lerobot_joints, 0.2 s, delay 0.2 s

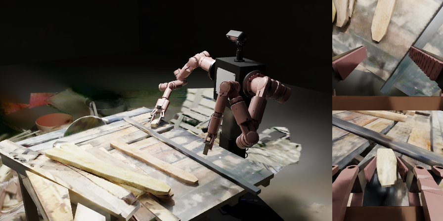R joints -106 45 95 -123 66 42 -18, 421 -262 34, 58 58 -57, 73 -68 4, 42. L joints -120 -65 101 -139 -50 137 -20, 385 440 141, 24 0 -97, -66 -73 -17, 81. Camera 1027 1613 838, -32 -88 -34, -94 34 0
{"right_j1.pos": -105.6, "right_j2.pos": 45.1, "right_j3.pos": 95.1, "right_j4.pos": -123.2, "right_j5.pos": 66.4, "right_j6.pos": 42.4, "right_j7.pos": -18.4, "right_grip.pos": 52, "left_j1.pos": -119.7, "left_j2.pos": -65.2, "left_j3.pos": 101.3, "left_j4.pos": -139.4, "left_j5.pos": -49.9, "left_j6.pos": 136.7, "left_j7.pos": -19.7, "left_grip.pos": 100}

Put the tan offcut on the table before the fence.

{"right_j1.pos": -105.8, "right_j2.pos": 45.9, "right_j3.pos": 94.5, "right_j4.pos": -123.1, "right_j5.pos": 65.0, "right_j6.pos": 42.0, "right_j7.pos": -18.9, "right_grip.pos": 0, "left_j1.pos": -119.7, "left_j2.pos": -65.2, "left_j3.pos": 101.3, "left_j4.pos": -139.4, "left_j5.pos": -49.9, "left_j6.pos": 136.7, "left_j7.pos": -19.7, "left_grip.pos": 100}
